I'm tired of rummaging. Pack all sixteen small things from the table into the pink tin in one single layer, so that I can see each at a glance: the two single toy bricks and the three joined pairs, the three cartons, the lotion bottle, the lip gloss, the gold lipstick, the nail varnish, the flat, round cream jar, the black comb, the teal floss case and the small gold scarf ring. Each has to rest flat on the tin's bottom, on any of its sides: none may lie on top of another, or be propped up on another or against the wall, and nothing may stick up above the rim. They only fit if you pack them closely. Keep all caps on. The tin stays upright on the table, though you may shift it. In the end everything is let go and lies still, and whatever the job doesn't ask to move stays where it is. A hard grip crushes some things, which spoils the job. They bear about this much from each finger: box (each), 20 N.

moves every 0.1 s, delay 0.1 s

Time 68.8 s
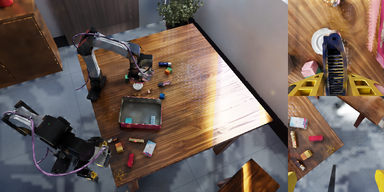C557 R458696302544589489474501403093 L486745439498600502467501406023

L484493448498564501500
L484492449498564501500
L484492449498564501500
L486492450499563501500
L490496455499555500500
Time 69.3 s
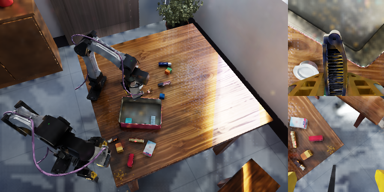C557 R458696302544589489474501403093 L481745417498600502409499459023

L495500458498547499500
L497507470498531500500
L500512477498519499500
L504508484497510498500
L505504490497506498500
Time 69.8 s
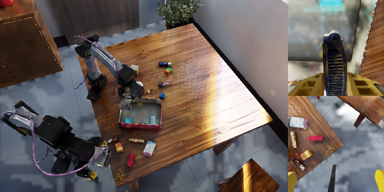C557 R458696302544589489474501403093 L477748404497600504400497504023

L504501494498504498500
L504500496498503499500
L503500496498503499500
L502500496498503499500
L502500497498502499500
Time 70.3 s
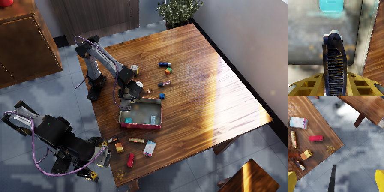C557 R458696302544589489474501403093 L477749403498600503400498506023

L501500498
hold
hold
hold
hold
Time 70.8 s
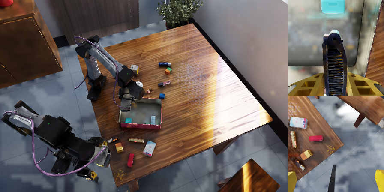C557 R458696302544589489474501403093 L478749403499600502400499508023

L501501495497500500500
L502502492495500500500
L504513490491500499500
L506524490488500499500
L505520492490500499500
L507518494492500498500
L508516495494500498500
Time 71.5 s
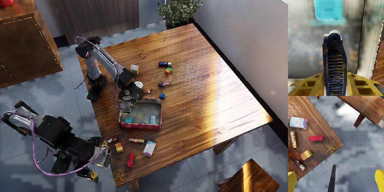C557 R458696302544589489474501403093 L477756401498600496400499509023

L504514498496500499500
L504514499497499500500
L505513498497499500500
L504514499497499500500
L503513499
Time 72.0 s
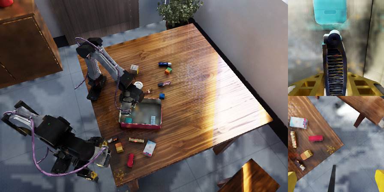C557 R458696302544589489474501403093 L478761401499600493401500510023

L503510499
L502508499498498501500
L501508501
L499508503499498503500
L499507502
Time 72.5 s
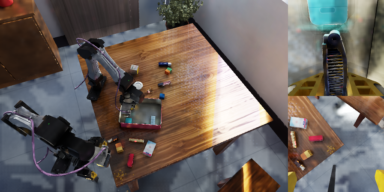C557 R458696302544589489474501403093 L477765401499600492401500510023

L500504501
L500502500
hold
hold
hold
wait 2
